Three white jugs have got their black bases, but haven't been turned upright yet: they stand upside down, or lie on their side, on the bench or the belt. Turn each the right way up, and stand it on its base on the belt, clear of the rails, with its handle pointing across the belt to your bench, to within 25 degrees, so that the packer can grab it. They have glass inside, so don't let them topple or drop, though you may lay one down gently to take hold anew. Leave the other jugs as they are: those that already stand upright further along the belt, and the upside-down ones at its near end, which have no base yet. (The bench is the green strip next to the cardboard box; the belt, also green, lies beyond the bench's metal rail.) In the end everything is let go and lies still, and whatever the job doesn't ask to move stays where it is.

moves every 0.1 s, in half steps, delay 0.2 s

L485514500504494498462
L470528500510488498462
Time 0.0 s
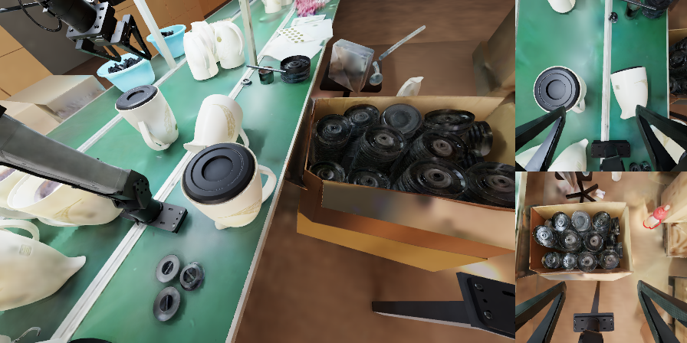C552 R632532307514587547595502469098 L417534371513589545595501470098

L452540495517482495482
L442540486524478494500
L456524484519484494500
L462528482517486493500
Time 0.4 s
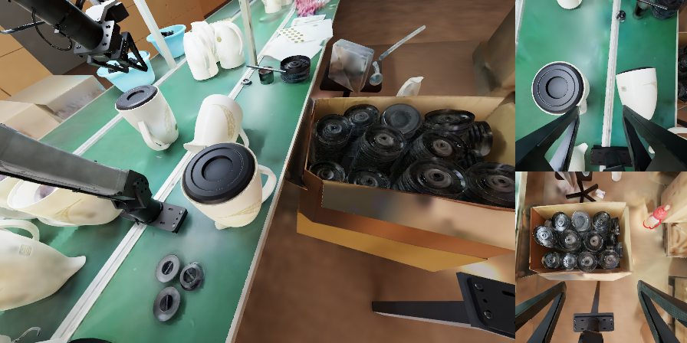C552 R632532307514587547595502469098 L410542372509586551598502479060

L456536484518484492500
L451544478518482492500
L454546474521482493500
L458548474524484494500
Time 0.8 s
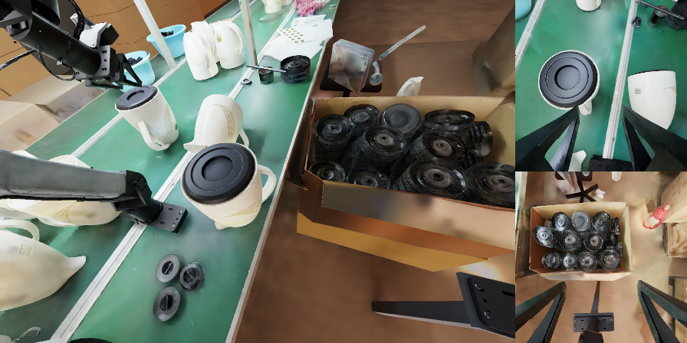C552 R632532307514587547595502469098 L401551368504582558600501491060

L463546475524484494500
L471548473527484497500
L480544474528486499500
L486538473524488500500
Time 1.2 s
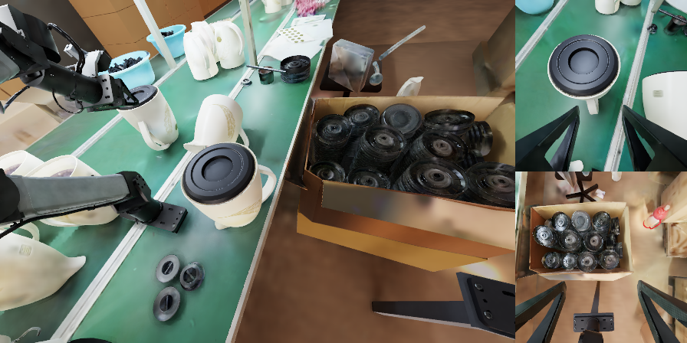C552 R632532307514587547595502469098 L393561364497574568600501504060

L492532486522492499500
L495528498516496497500
L498526501512496497500
L499518503512498497500
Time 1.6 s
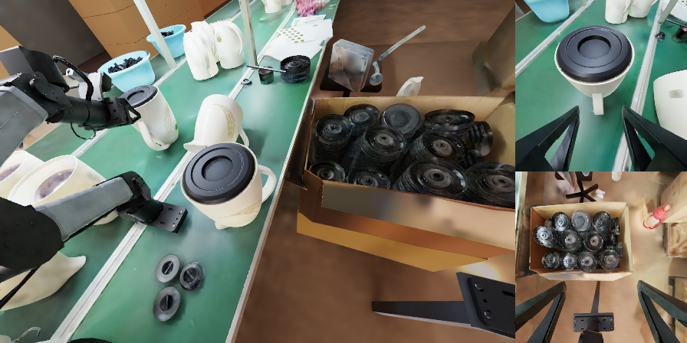C552 R632532307514587547595502469098 L391568361492565575600502509060

L499510503512498497500
L499508503510498498500
L499508503510496498500
L499506503510496498500
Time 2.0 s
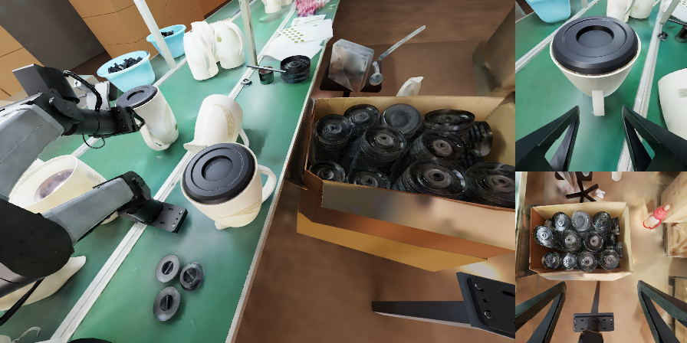C552 R632532307514587547595502469098 L391573361491563577599502510060

L497506503510496498500
L497500503510498498500
L498496501507498497500
L499490503507498497500
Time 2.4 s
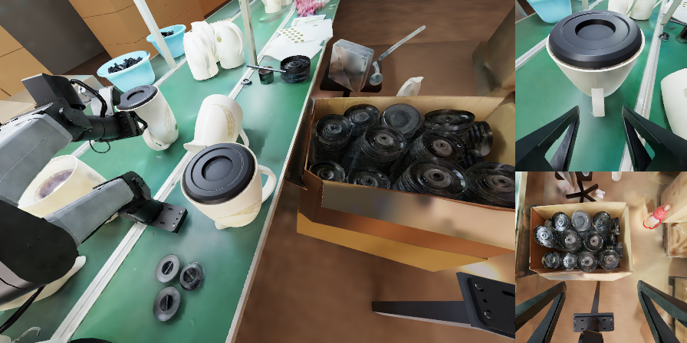C552 R632532307514587547595502469098 L391575361490562578599502511060

L500488504506500498500
L500490504506500498500
L500488504506500498500
L500490504506500498500
L500488504506500498500
L500490504506500498500
L500488504506500498500
L500488504506500498500
L500490504506500498500
L500490504506500498500
L500490504506500498500
L500490504506500498500
L500488504506500498500
L499490503506498498500
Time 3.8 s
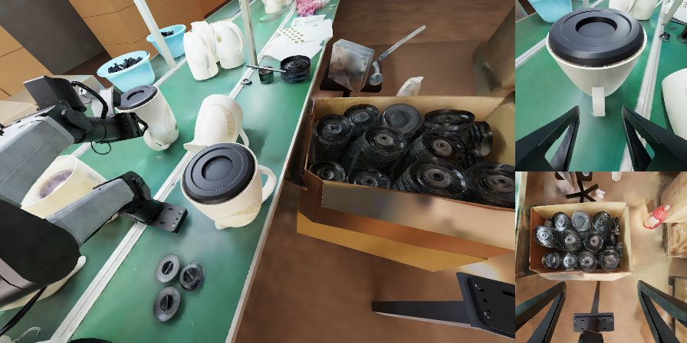C552 R632532307514587547595502469098 L391575361490561578599502511060

L501492502
L499492503
L499492503
L501492502
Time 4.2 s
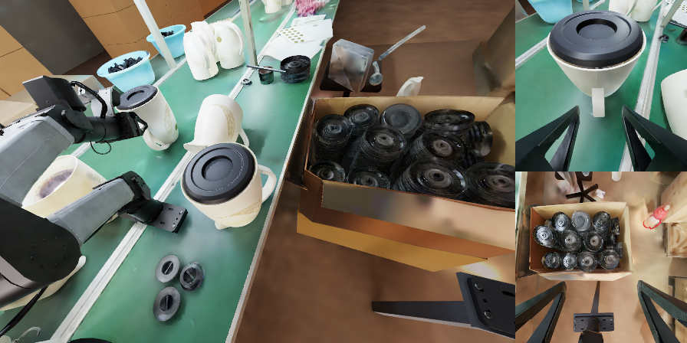C552 R632532307514587547595502469098 L391575361490561579599501512060

L500494500
L500494500
L500494500
L500494500
L500494500
L496516511505500502488
L492536521507500501488
L491562524506500499494
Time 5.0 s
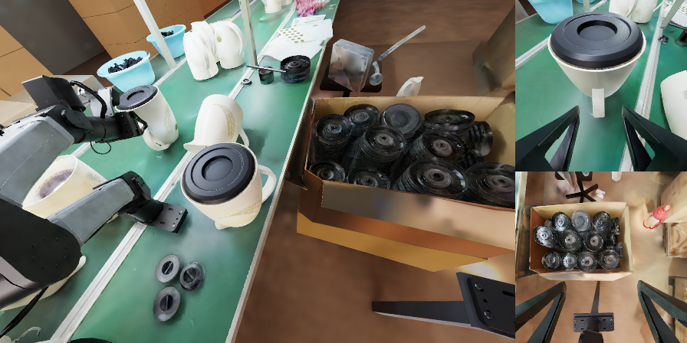C552 R632532307514587547595502469098 L390575362490558580599501512054

L493572518503500497500
L498556510
L501544506501500497500
L500534509506500498500
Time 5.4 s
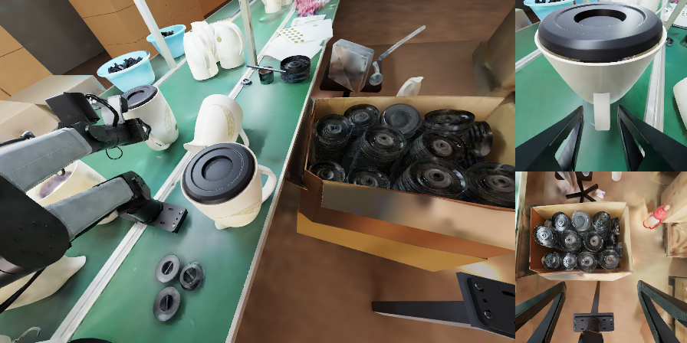C552 R632532307514587547595502469098 L388584366489555583599502512049

L501538508504500498500
L503530503
L505524502501500497500
L504516505
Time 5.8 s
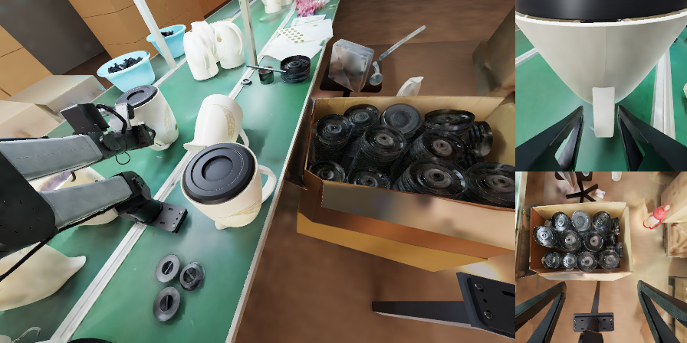C552 R632532307514587547595502469098 L388589368489553584599502512049

L504520505504500498500
L503524503
L504522505503500497500
L505520507504502498500
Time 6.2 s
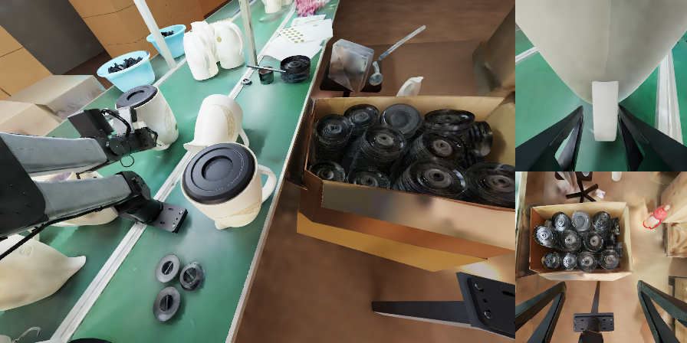C552 R632532307514587547595502469098 L387591369488549586599502513049

L506516504
L509512500
L509506500
L508498503
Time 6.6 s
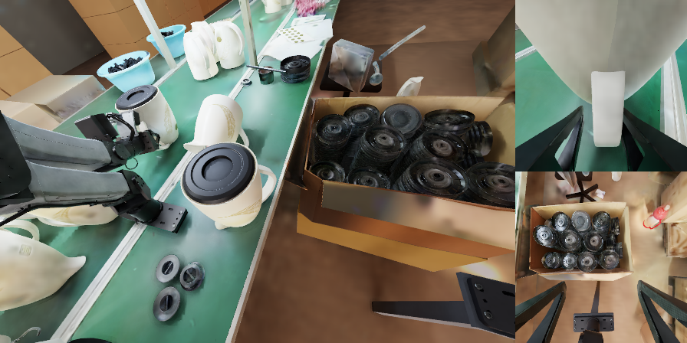C552 R632532307514587547595502469098 L387595370488549586599502513049

L507500501
L507500501
L507500501
L507500501
L507500501
L507500501
L507500501
L505500502
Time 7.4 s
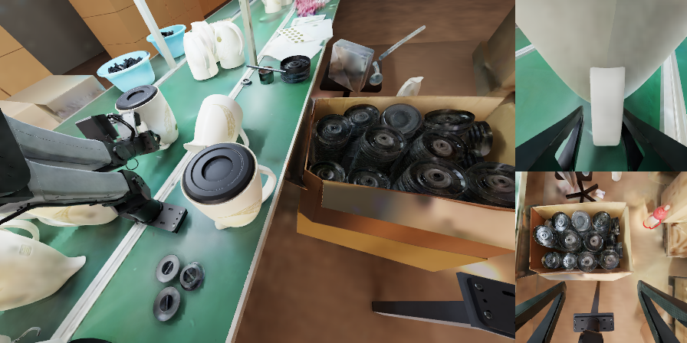C552 R632532307514587547595502469098 L387595370488549586599501512049

hold
hold
hold
hold
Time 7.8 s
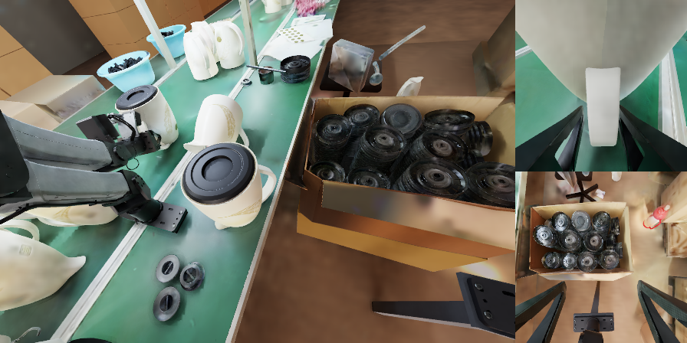C552 R632532307514587547595502469098 L388595370489549587599501512049

hold
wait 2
L497500499500498500495
L497500499500498500495
L497500499500498500489
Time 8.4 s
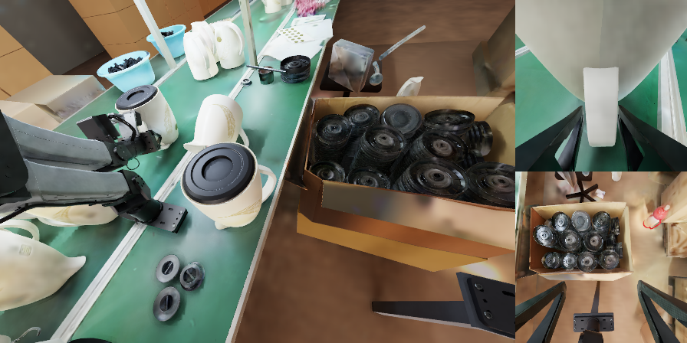C552 R632532307514587547595502469098 L388595370489549587599501512046

L498498501500498500489
L497498499500498500489
L497498499500498500489
L496498500501498502489
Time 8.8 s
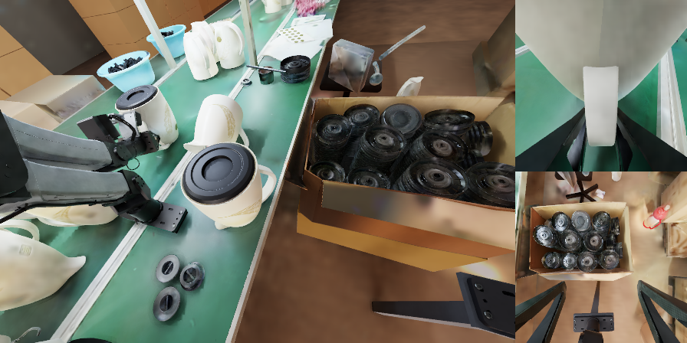C552 R632532307514587547595502469098 L388595370490549587599500512031

L496498500501498502489
L496498500501498502489
L496498500501498502495
L496498500501498502495
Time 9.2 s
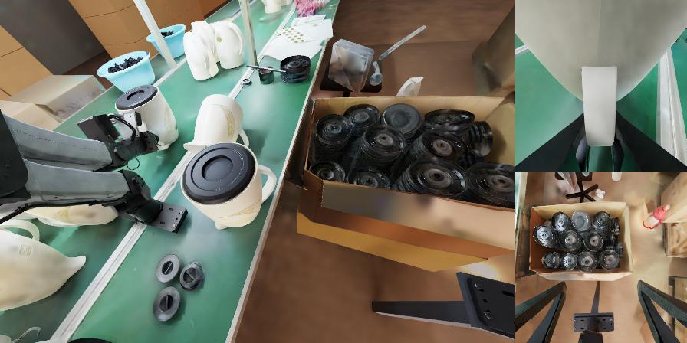C552 R632532307514587547595502469098 L388595370490549587599500512024

L496498500501498502495
L496498500501498502505
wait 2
L496480506503500503500
L496460511506502504500
L495432518509502505500
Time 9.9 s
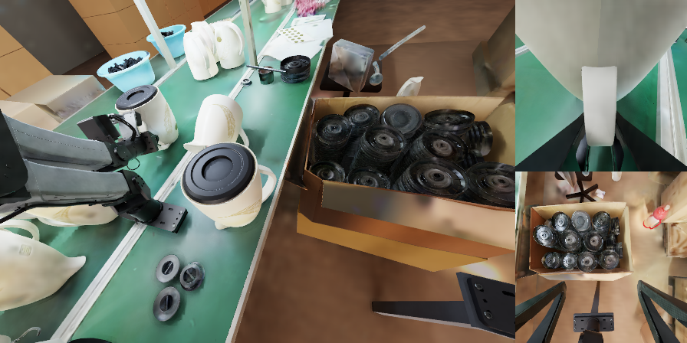C552 R632532307514587547595502469098 L389595370490549587599500512024

L491406526513502505500
L489382535514502507500
L489362544517502510500
L486342554522502510500
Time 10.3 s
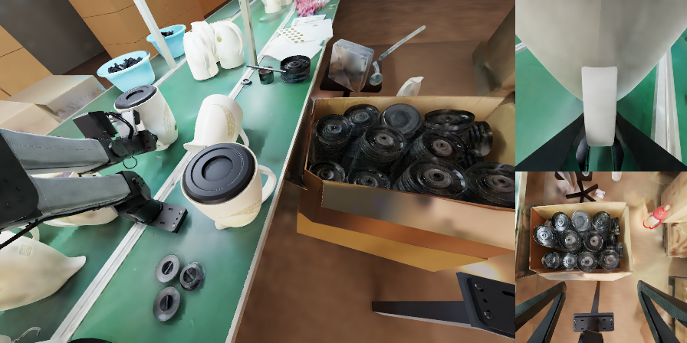C552 R632532307514587547595502469098 L389592368491554584599499512024

L488364549524502509500
L491370545521500508500
L493378544513500505500
L490366552513500505500
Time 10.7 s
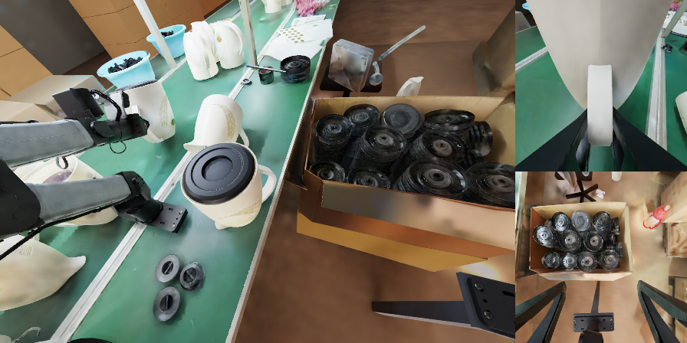C552 R632532307514587547595502469098 L388579373490552585599500512024

L489384544518500505500
L491412530518500505500
L496440517513500505500
L498444516512500503500
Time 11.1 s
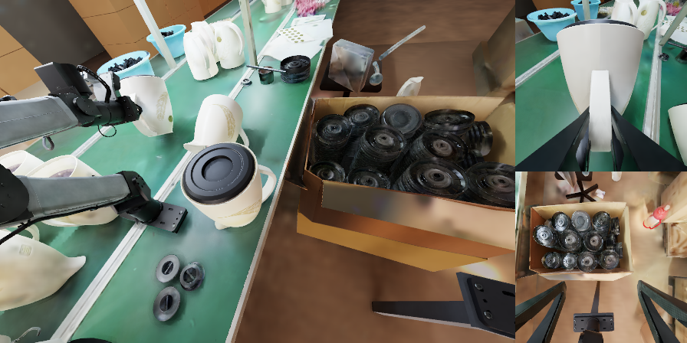C552 R632532307514587547595502469098 L387570378490552585599501512024

L498444516512500503500
L496444515512500503500
L496446515512502503500
L497446514512502503500
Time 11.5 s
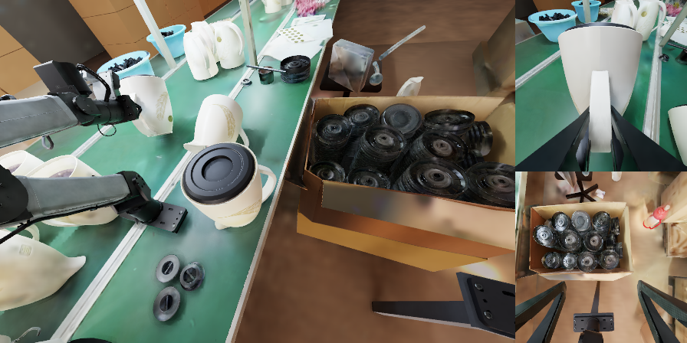C552 R632532307514587547595502469098 L387570378489552585599501512024

L497446514512502503500
L497446514512502503500
L497446514512502503500
L497446514512502503500
L497450514512502503500
L498464512510502502500
L502480506505502502500
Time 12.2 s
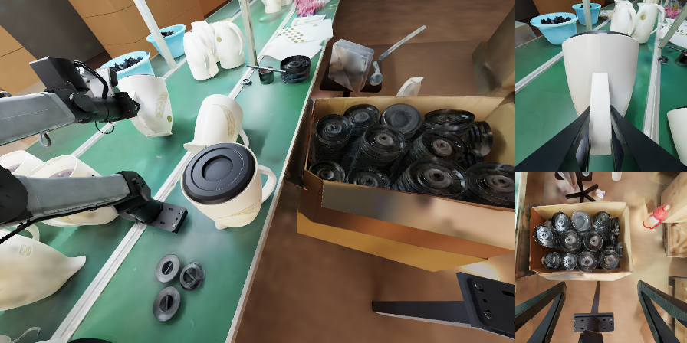C552 R632532307514587547595502469098 L387565380489549586599501512024

L502488504
L502490504
L501490502
L501490502
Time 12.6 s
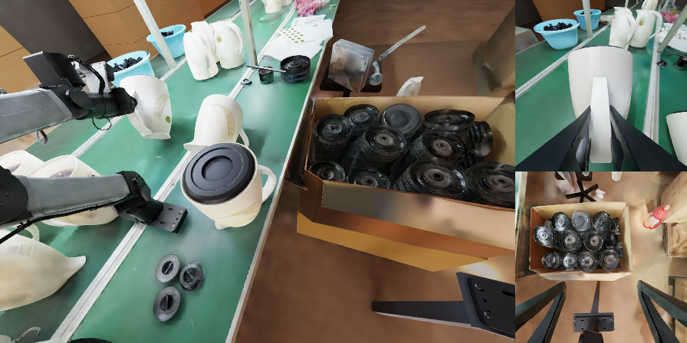C552 R632532307514587547595502469098 L386564380489548587599502512024

L501490502
L502490504
L503492503
L501492502
L501492502
L501492502
L502472510505502502490
L502454519507502501490
L498428531510502502490
L498402540515502504490
L497382547520500506490
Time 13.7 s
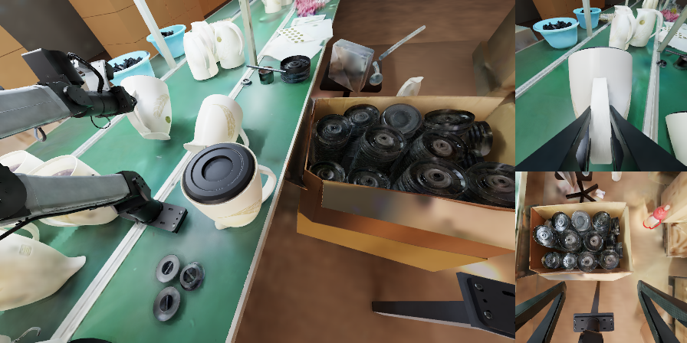C552 R632532307514587547595502469098 L386563381489551586599501512024

L495376553520500506490
L491394554509500507490
L488412558501500508490
L485446550490502517490
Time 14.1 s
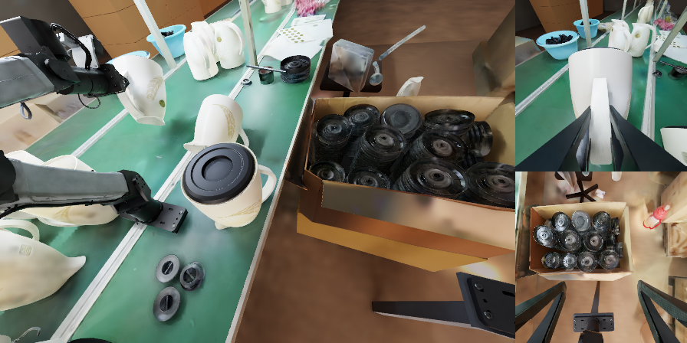C552 R632532307514587547595502469098 L386548389490547588599502510024

L482470543483504527490
L479488533477508536490
L476496530474510540490
L474494526475514543490
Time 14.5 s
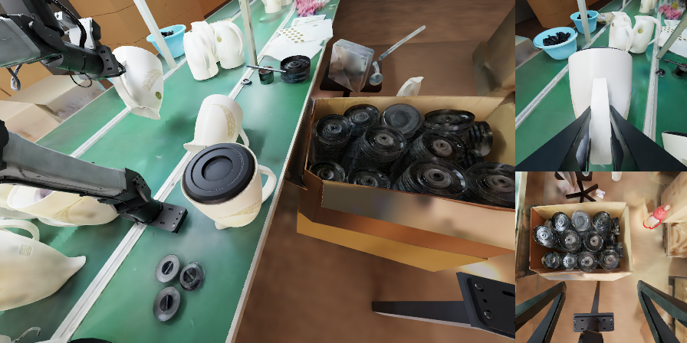C552 R632532307514587547595502469098 L384547396489558580599509507024

L474488525476516545490
L475480522478520549490
L472474521478522551490
L471466519481522552490
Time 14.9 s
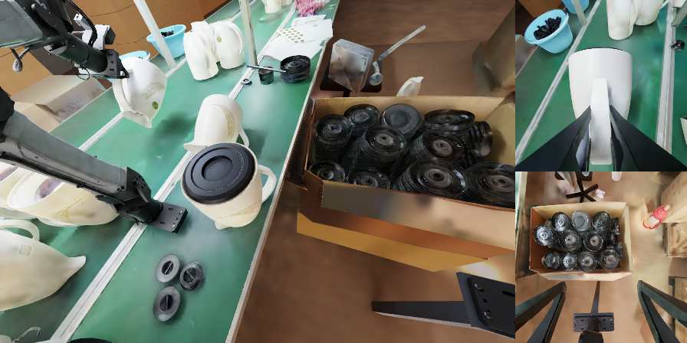C552 R632532307514587547595502469098 L381551398485571569597525494024

L469460518482522554490
L466456517485524555490
L463454516485524557490
L462458512481524556490
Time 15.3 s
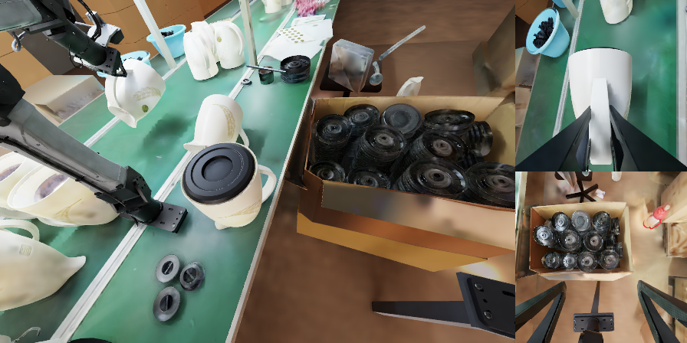C552 R632532307514587547595502469098 L377548401479576562588543478024

L463464510478524555490
L465472509476524554490
L466478508473524553490
L471482508470524552490
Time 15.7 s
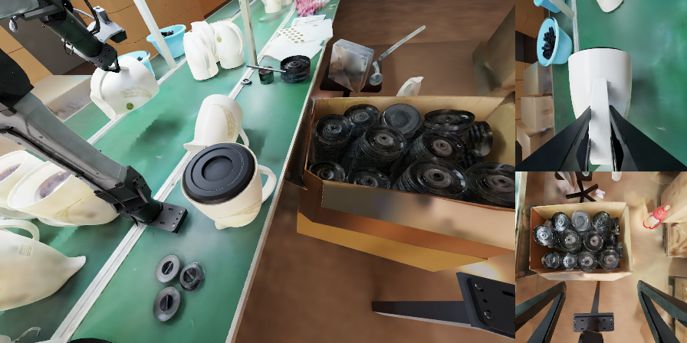C552 R632532307514587547595502469098 L373545403470577557573557461024

L474484509470526552490
L479486511471526550490
L485488511469528548490
L490488513468528547490
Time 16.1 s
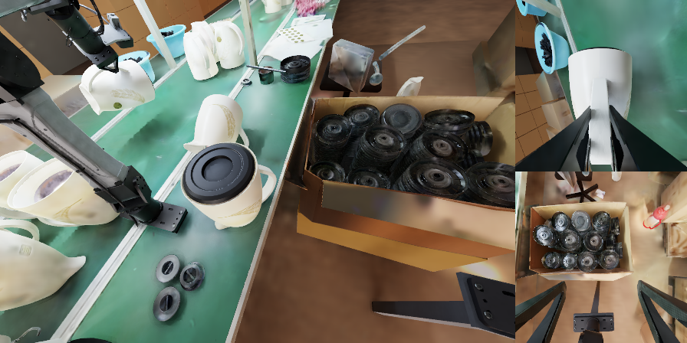C552 R632532307514587547595502469098 L371546405464579550554561442024

L494488516468528547490
L492486517468528547490
L489484516469528548490
L477482512467526549490
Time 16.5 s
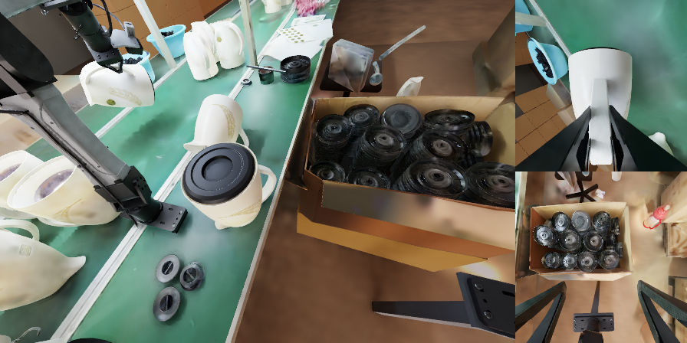C552 R632532307514587547595502469098 L373547409460581543533556424024

L465480511465522550490
L446478506463518551490
L432478504461516552490
L415478495457512551490
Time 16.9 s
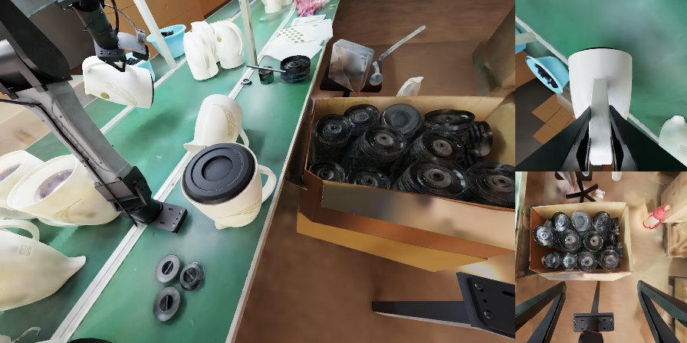C552 R632532307514587547595502469098 L372547413454581536512546412024

L404480490454510550490
L392486482455506548490
L391490475458502544490
L403490472463498540490
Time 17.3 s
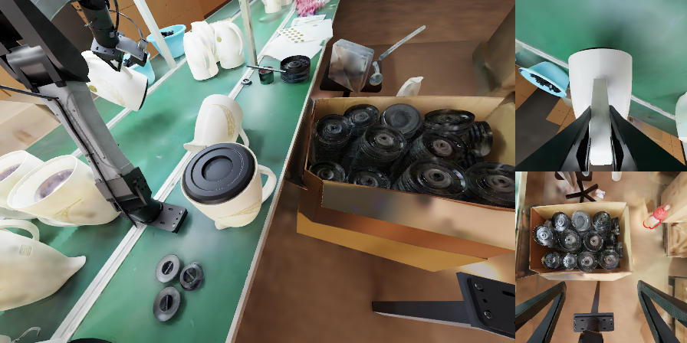C552 R632532307514587547595502469098 L364548416446580526496529404024

L428484475473498534490
L443488479478496529490
L452492480481496526490
L452496480480494524490
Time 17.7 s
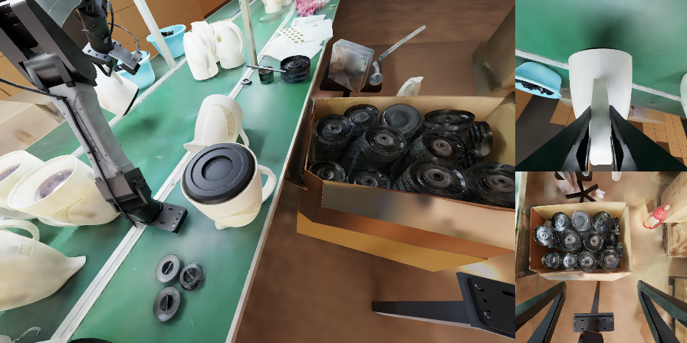C552 R632532307514587547595502469098 L356550415440578518491515402024

L451498478482492523490
L451496478482492523490
L451492478484492524490
L453490477484492524490
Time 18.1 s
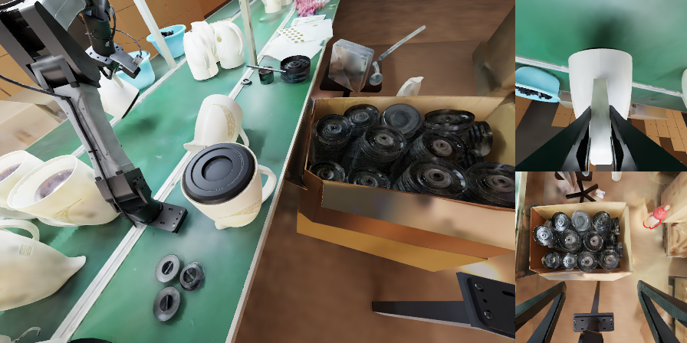C552 R632532307514587547595502469098 L355554415440579514489510401024

L453490477484492524490
L455486478486490523490
L459482476488490523490
L461478476491492524490
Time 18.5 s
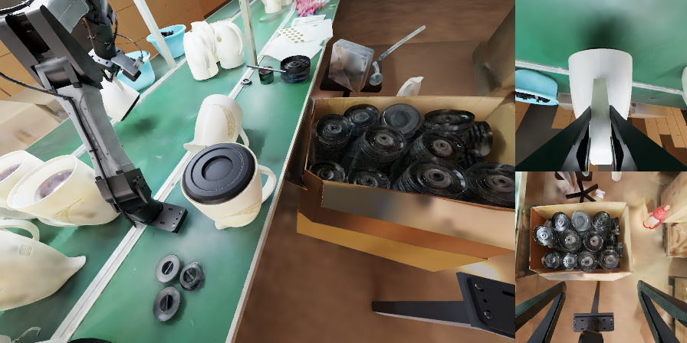C552 R632532307514587547595502469098 L353556416440579512488506401024

L461474476493492523490
L463474475493492523490
L462476473493490523490
L462476473493490523490
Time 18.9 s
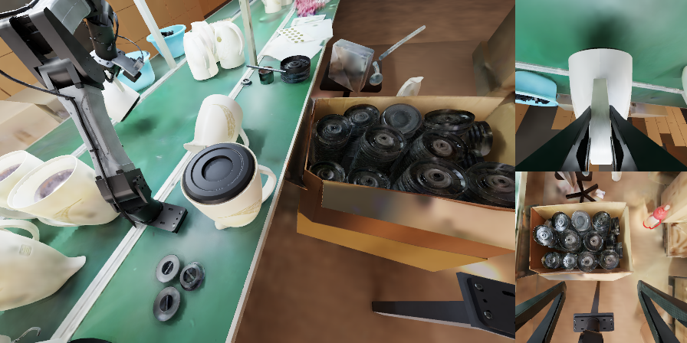C552 R632532307514587547595502469098 L353556416439579512488505401024

L462476473493490523490
L465488476490490528490
L469502479489490535490
L481518476486490543490
L494520470488490547490
L509512466490492548490
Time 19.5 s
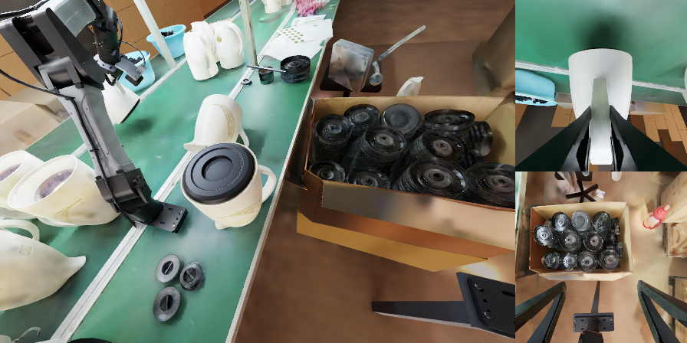C552 R632532307514587547595502469098 L350563417434575508490502401024

L520502465497494547490
L520494465500494546490
L520502465500494546490
L523514468499494544490
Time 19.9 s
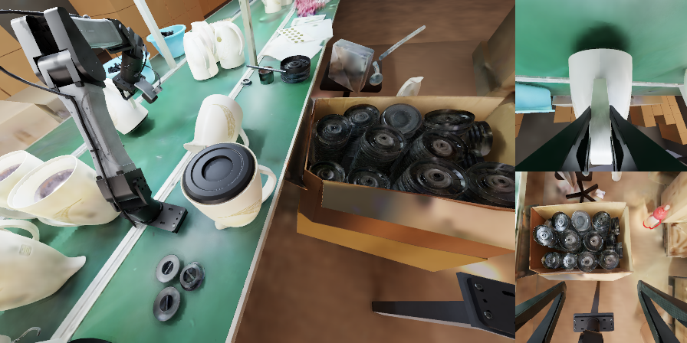C552 R632532307514587547595502469098 L355575416425566506489497401024

L523520468499494538490
L522522471498494531490
L518524472498496525490
L517526473496496521490
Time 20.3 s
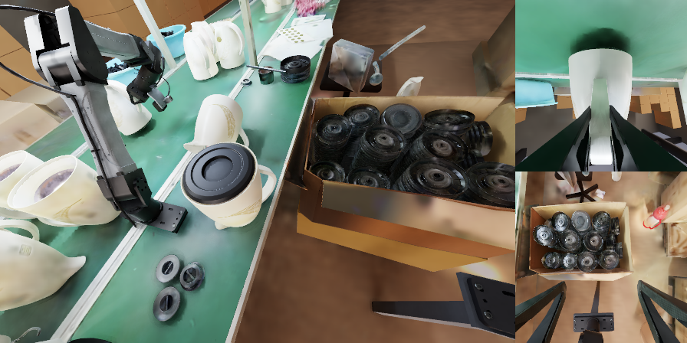C552 R632532307514587547595502469098 L359579415416553508489499401024

L517526475493498518490
L516528476492498517490
L515530478491498515490
L515532478491500515490
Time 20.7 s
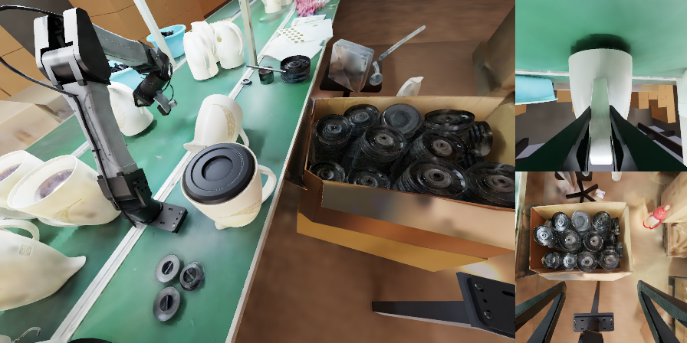C552 R632532307514587547595502469098 L362581414413548509490500401024

L513536479491500515490
L515538478489500514490
L515540478488500512490
L513538479489500509490
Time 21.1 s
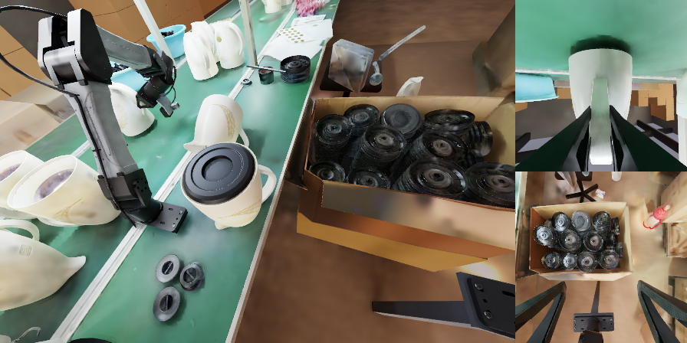C552 R632532307514587547595502469098 L363582414411545510490502401024

L511536480489498509490
L509534481488498507490
L509532481488498507490
L507532482489500505490
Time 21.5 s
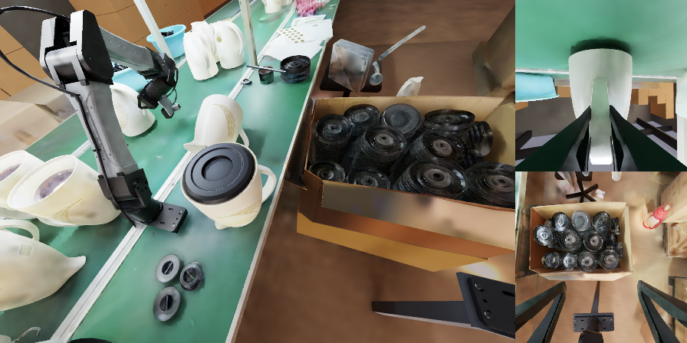C552 R632532307514587547595502469098 L363583414410543510490502401024

L507530482489500505490
L506530480489500505490
L506530480489500505490
L506530480487500506490
L506530480489500505490
L506530480489500505490
L506530480487500506490
L506530480486500504490
L506530480489500505490
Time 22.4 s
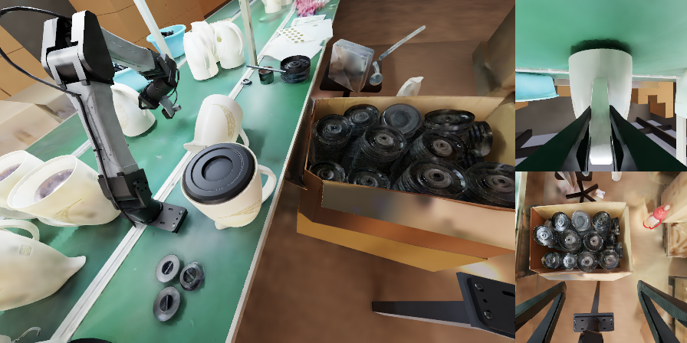C552 R632532307514587547595502469098 L364583414410542510490502401024

L506530480489500505490
L506530480488500503490
L506530480488500503490
L506530480488500503490
L506530480488500503490
L506530480488500503490
L506530480488500503490
L505528482488498503490
L503526486490498502490
L500522491494498501490
L498520490
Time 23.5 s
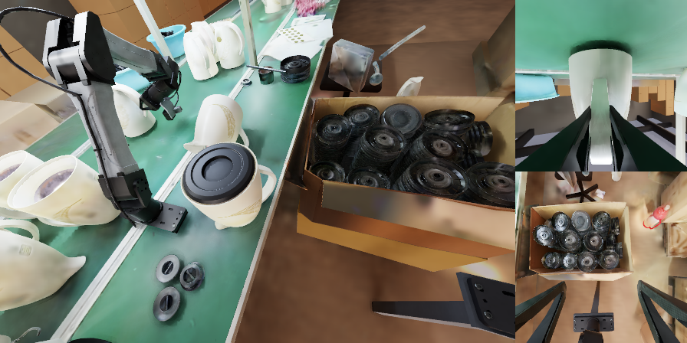C552 R632532307514587547595502469098 L365584413409540510489499401024

L498520490
L498520490495498498490
L498510496497500499527
L500500500500500500527
L500500500498500501516
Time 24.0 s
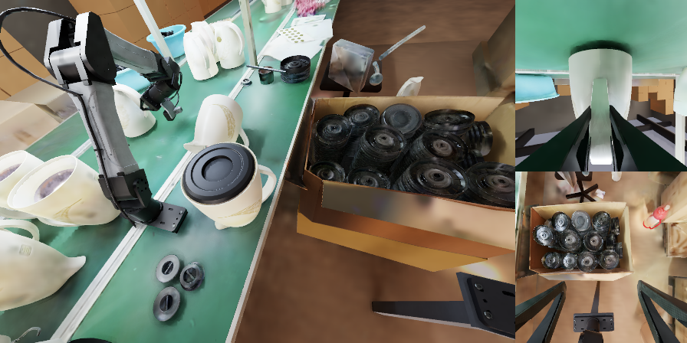C552 R632532307514587547595502469098 L365584413409540510489500401033

hold
L521488498
L544476496
L567462504509500496500
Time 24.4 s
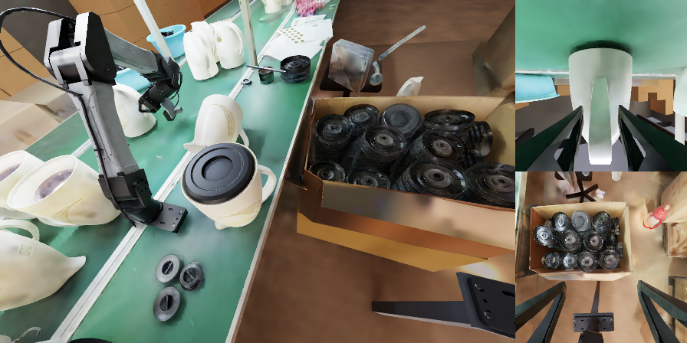C552 R632532307514587547595502469098 L365584412409540509490498401049

L579456516525500491500
L575462513529498487500
L577470512535496480500
L584474512542494471500
